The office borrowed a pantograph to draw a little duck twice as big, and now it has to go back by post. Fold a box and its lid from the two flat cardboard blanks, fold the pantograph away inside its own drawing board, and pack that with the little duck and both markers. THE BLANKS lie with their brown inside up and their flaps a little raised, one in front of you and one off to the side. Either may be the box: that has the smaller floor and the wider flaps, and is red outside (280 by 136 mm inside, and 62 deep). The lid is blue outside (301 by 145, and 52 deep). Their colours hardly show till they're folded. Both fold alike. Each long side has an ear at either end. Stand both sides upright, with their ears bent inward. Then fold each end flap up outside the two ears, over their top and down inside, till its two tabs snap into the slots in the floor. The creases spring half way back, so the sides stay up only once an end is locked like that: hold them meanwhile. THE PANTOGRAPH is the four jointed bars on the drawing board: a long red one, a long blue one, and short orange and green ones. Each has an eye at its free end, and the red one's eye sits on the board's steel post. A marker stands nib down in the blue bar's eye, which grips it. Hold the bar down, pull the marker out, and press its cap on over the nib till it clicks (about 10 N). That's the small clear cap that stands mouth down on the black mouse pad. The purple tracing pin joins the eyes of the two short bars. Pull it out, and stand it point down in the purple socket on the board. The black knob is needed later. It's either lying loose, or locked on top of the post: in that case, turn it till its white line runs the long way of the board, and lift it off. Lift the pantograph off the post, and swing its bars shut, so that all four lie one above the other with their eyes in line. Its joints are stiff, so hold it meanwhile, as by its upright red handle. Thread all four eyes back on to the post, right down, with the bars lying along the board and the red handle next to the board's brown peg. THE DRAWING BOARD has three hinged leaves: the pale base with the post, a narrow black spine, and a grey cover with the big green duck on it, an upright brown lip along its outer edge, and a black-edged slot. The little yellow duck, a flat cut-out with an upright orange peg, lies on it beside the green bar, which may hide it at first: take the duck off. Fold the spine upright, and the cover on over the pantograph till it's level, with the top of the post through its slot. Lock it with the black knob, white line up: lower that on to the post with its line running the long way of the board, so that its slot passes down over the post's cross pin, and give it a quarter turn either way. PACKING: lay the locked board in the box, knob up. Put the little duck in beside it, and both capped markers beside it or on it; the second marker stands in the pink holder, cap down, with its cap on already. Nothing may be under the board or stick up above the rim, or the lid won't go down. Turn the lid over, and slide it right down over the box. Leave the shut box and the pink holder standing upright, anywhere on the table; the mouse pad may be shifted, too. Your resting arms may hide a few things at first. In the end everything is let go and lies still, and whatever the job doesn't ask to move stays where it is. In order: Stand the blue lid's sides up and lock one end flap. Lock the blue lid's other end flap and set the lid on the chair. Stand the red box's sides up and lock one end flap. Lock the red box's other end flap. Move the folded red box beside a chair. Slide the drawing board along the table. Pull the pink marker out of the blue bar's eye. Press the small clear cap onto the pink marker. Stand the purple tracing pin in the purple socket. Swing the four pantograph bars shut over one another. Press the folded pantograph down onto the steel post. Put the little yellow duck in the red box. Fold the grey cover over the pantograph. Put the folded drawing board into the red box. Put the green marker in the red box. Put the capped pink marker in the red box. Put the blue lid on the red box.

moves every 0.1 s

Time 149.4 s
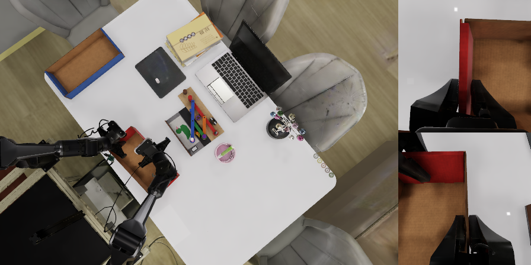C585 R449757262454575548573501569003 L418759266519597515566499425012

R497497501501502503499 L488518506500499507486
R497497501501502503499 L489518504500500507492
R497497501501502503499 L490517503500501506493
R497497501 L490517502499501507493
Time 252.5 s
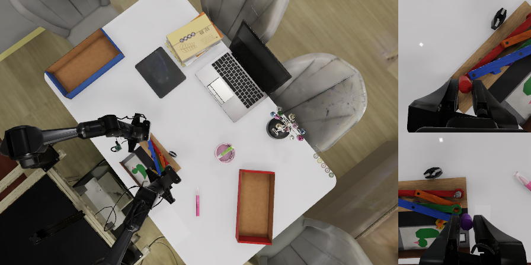C585 R471746222515598514561502421018 L445754270532594492484496401018

R528498477 L502485503
R518499488 L501481502
R510500498 L501477502
R505500503502499498490 L501469501
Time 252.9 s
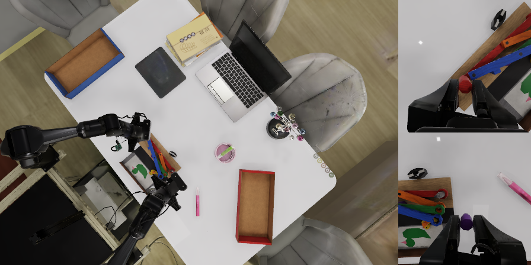C585 R475745217515598513561501421018 L445752270530595491485496401017

R505500503 L501461501501499497490
R505499504503499498490 L501455501501499497490
R506499505503499498490 L501452500500499496490
R506499505 L493458507500499497490
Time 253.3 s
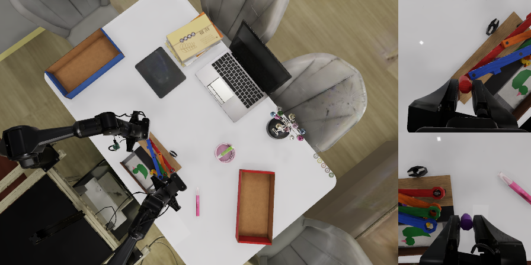C585 R475745216515598513562501421018 L446744271530595492485496401017

R506500505 L484466514
R498496513502500499490 L476477524
R490492521501500499490 L472485529
R484488528500500499490 L470491530499501499490
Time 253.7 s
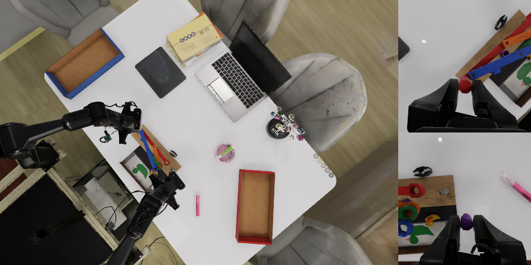C585 R473743219515598514562502421018 L439740280530595493488496401017

R489492522 L480491518
R490496522 L479490517
R488499524 L475490517499502499490
R485499530500500497490 L469491522
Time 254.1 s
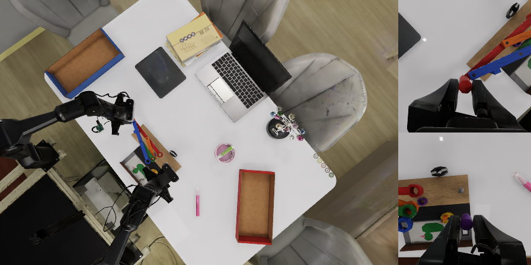C585 R467741226515598513562501421018 L432740288530595492488496401017

R490499523 L477491515
R490499524 L477492515499502499490
R489498527 L475492517
R485497531 L470492521498502500490
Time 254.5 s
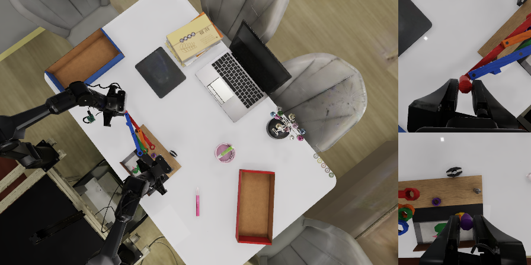C585 R462741233515598513562501422018 L424740297529595492487496401017

R482498533501501498490 L468492525498503500490
R482499532 L468492525498503500490
R484499530501501498490 L470492522498503499490
R491499522 L479492512498502499490
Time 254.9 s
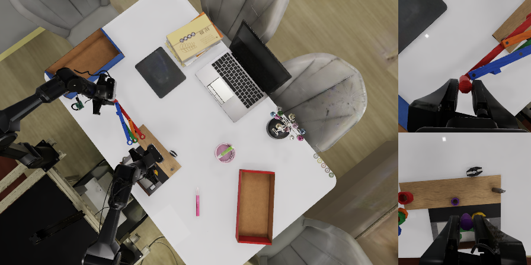C585 R454741243515598513562501422018 L414740308528596492486496401017

R495506518 L489492502498502499490
R497512516502501498490 L497492493498502499490
R499513514502501498490 L499492491497502498490
R501513512503501498490 L500492491497502498490
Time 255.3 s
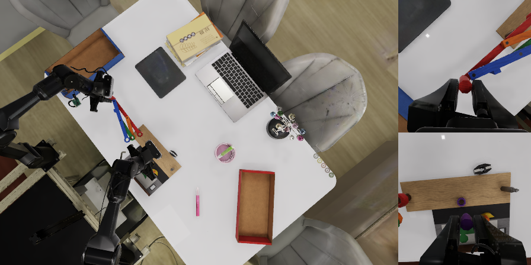C585 R452745245515598511561500421018 L412740309528596492486496401017

R502512510503500497490 L500492491497501499490
R504512508503500497490 L500492491
R504511506502500498490 L499492491
R504510506 L499492492
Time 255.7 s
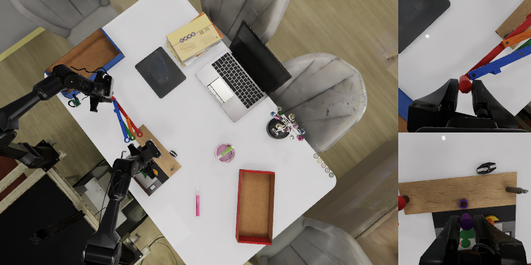C585 R452749246515598512561500420018 L412740309529595492485496401017

R504509506 L500492493
R504509505 L500492493
R504509505 L499492492
R504506505 L500492493
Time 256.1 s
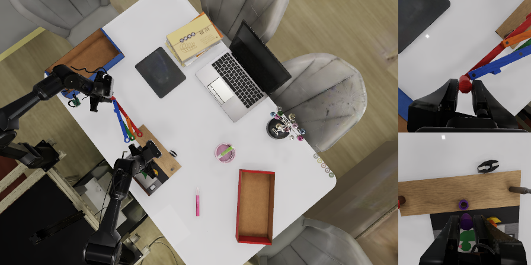C585 R451751246515598512561500420018 L412740309529595492485496401017

R505503506502499498490 L500492493
R505501506502499498490 L499492493
R505500505502499498490 L499492493
R504499506502499498490 L500492493
R504500506502499498490 L500492492
R504499506502499498490 L500492492
R504499506502499498490 L500492493
R504499506502499498490 L499492493
R504499506502499498490 L499492492
R504499506502499498490 L500492492
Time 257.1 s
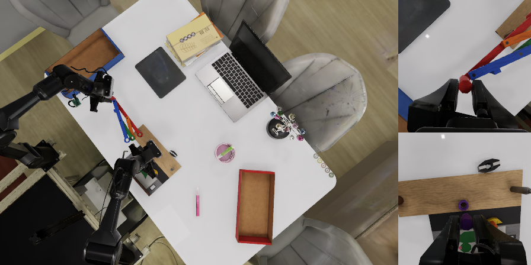C585 R451752246515598511561500420018 L412740309529595492485496401017

R504499506503499498490 L500492492
R503498505502499498490 L499492492
R502498503 L499492492
R501498502 L499492492
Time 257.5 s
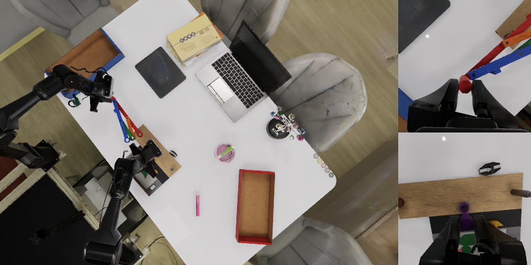C585 R452753247516598513561500421018 L412740309529595492485496401017

R501498502 L499492492
R501498502 L499492492
R501498501 L500493493
R502498501 L501496496
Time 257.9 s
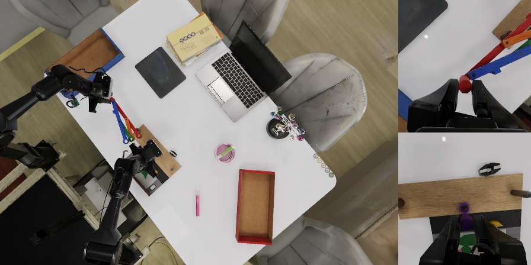C585 R452753247516598513561500421018 L412738308529595491485495401017

R501498501 L501498498
R501498501
R501498501
R501498501
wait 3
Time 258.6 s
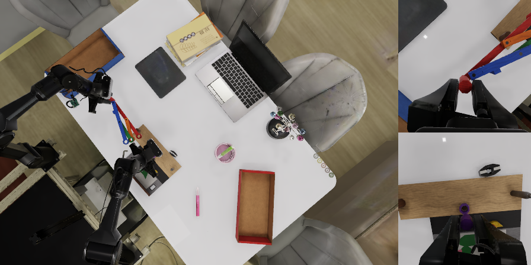C585 R452752247516598513561500421018 L412738308529595490485494401017

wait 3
R502502501500501501490
R503504503
R504506503499501502490
R503505501499501502490
R502503500
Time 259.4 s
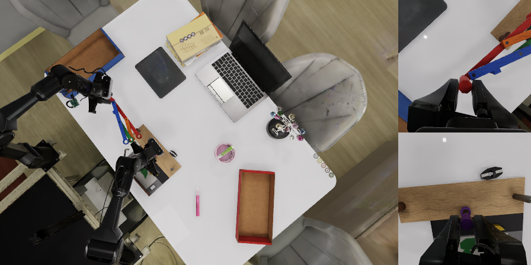C585 R453753249516598513561501421018 L412738308529595490485494401017

R501502499
R500501498
R500502498
R500502498
R500502497
R500501497
R500501498
R500501498
R500501497
R500502497
R500502497
R500506496497501502490
R500510495495501503490
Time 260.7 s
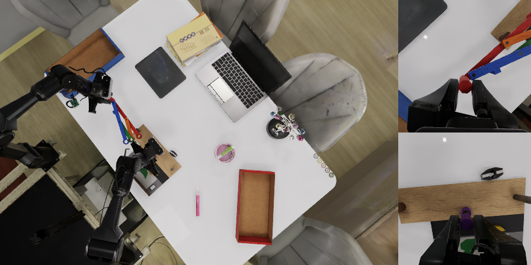C585 R453754249516598513561500421018 L412738308529595490485494401017

R500514495496501503490
R500516496497501503490
R500514496498501502490
R500514497498501502490
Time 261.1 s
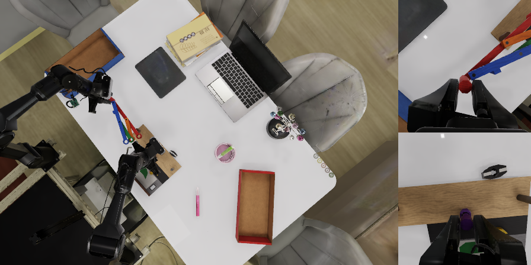C585 R454757249515598510561499421018 L412738308529595490485494401017

R501511498
R503508500
R500505500
R495503500
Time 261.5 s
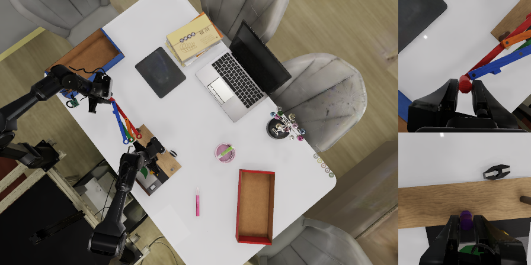C585 R454759249514599509561499421018 L412738308529595490485494401017

R493502497500501502490
R492501495
R495502493
R497502491
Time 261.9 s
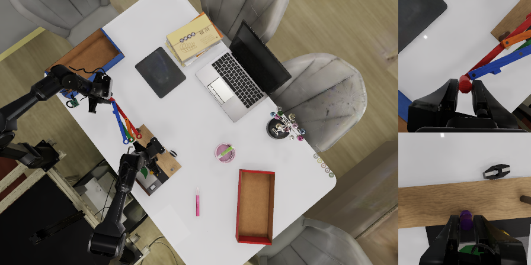C585 R454759249514598510561499421018 L412738308529595490485494401017

R500503492
R503503493
R502504494
R503505496498502502490
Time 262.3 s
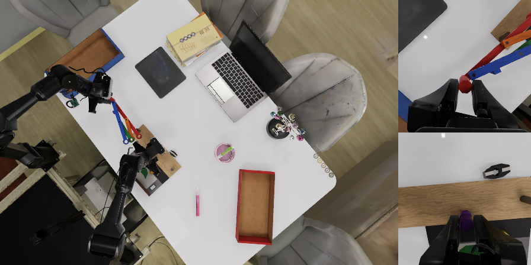C585 R454759249514598511562500421018 L412738308529595490485494401017

R500505496497502502490
R498504497497502501490
R496504497498501501490
R494504496
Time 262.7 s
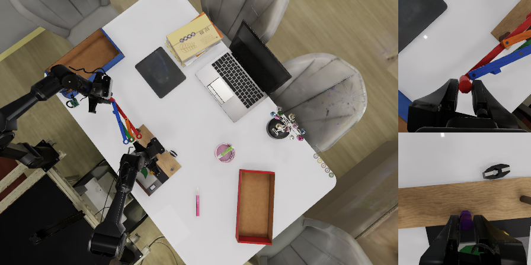C585 R454759249514599510561500421018 L412738308529595490485494401017

R495503495
R496502494500501501490
R498503494
R500503494
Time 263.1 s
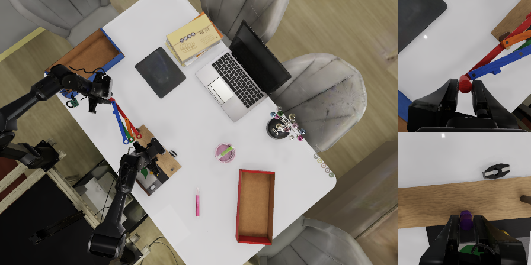C585 R454759249514598511561500421018 L412738308529595490485494401017

R502503496
R502503497500500500490
R501503498
R500504499
R500504499
R500503499
R500503499
R500503499
R500503499
R500503499
R500503499
R499503499
R500503499
R500503499
R500503499
R500503499
R500503499
R499503499500500499518
R500503499500500499518
R500502499500500500514
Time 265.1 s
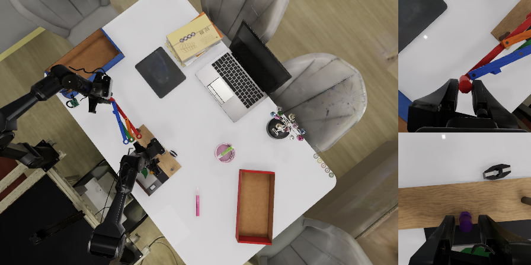C585 R454760249515598512562500421033 L412738308529595490485494401017

hold
R499498500
R499498499
R499498499
R499488500
R499477500
R500460500502498500500
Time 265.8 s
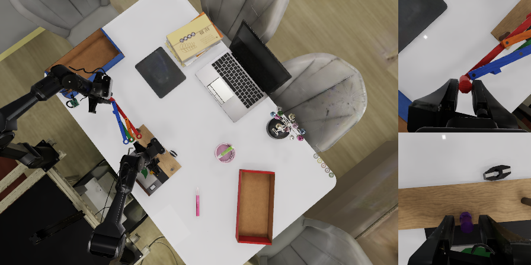C585 R454758249515598512562500422034 L412738308529595490485494401017

R500446499503495500500
R500447497505484502508
R502456494505475504508
R504466490504469505517
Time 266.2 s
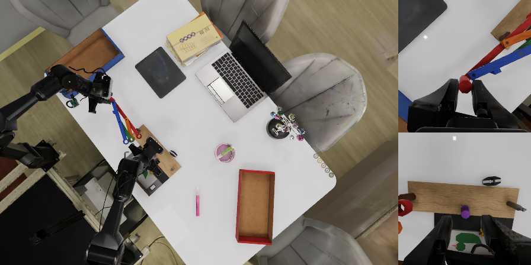C585 R455745249510598519576504435044 L412738308529595490485494401017

R505472487503467505513
R505477484504466504520
R505480483505466504514
R506485482506466504520
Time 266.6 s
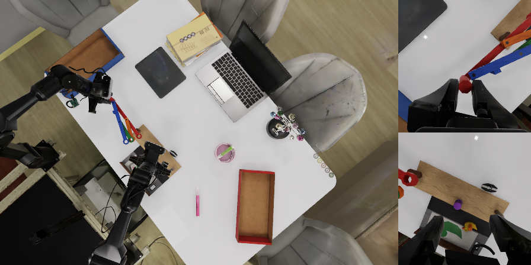C585 R459740244499597524594509467070 L412738308529595490485494401017

R507488483508466504513
R506491482509466505516
R506492481510466505510
R507492481511466503506 L512498485502500500490
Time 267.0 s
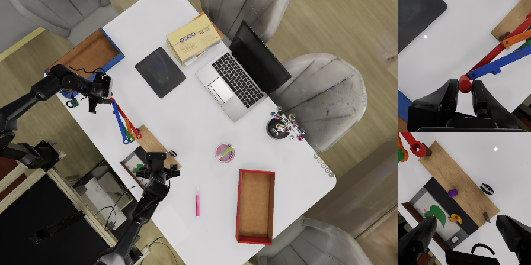C585 R464739237487595529599512505088 L412738307529595490485494401017

R508491481513466502500 L524497470503499500490
R508490481515467500500 L533498458502497500490
R509489482516468498500 L536501457502495500490
R505489486514474498500 L536504458502494500490
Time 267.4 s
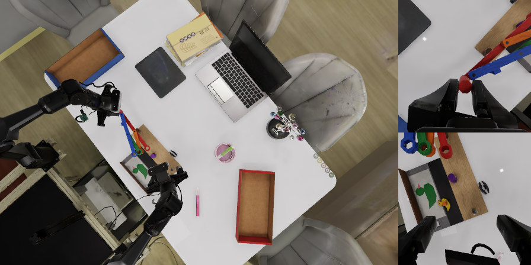C585 R471738230481592535591503541089 L423736293529595491485495401017

R502489491512481499500 L536505459502493501490
R496490497508489502500 L537504459502493501490
R492491501506495504500 L538504459502492501490
R490492504504499506500 L539505459501492501490
